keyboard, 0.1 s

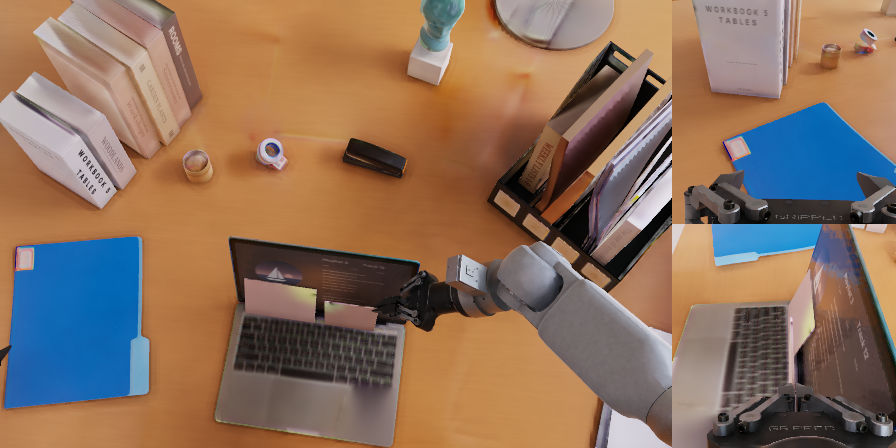R 66 1170 320, -70 71 6, 14 5 99, 2. L -559 1150 279, 38 60 70, 89 -3 -45, 102. Camera 1302, 0 93 37, 100 0 0

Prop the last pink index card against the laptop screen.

R> f1 x2
